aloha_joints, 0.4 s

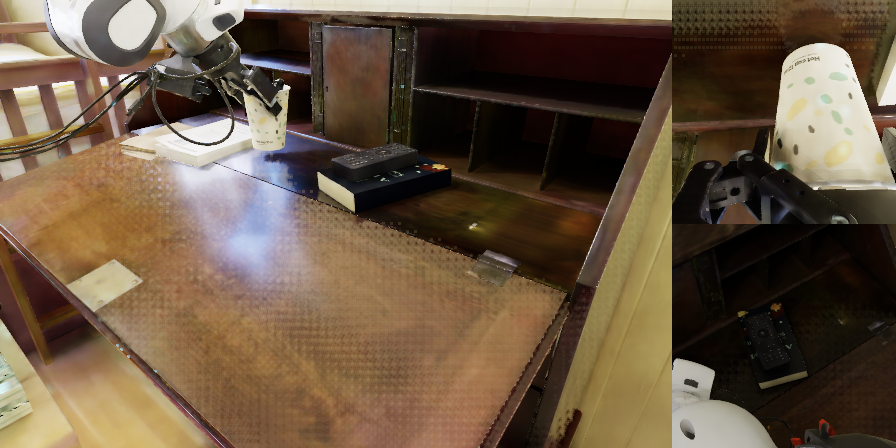R joints -3 13 3 -151 2 205 -1, 577 -12 86, 64 -1 -77, 3 100 1, 79. Camera 62 -665 281, 65 60 -47, 67 -74 -1
[-0.060, 0.236, 0.046, -2.629, 0.039, 3.585, -0.017, 0.94]

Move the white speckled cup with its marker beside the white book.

[-0.057, 0.250, 0.046, -2.630, 0.044, 3.598, -0.027, 0.94]
